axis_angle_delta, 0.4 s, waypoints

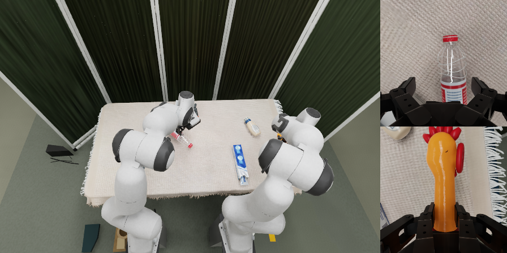R 409 -566 168, 0 1 -100, -18 -98 -1, 27. L 546 18 125, -5 0 -100, -63 77 3, 85. Camera -148 38 1245, 54 -4 -84, -3 -100 3

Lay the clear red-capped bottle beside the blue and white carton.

right position: 0.0 0.0 0.0; gripper: 0.0
left position: 2.0 5.1 -0.3; rotation: 0.09 -0.46 0.88 5.6; gripper: 8.5
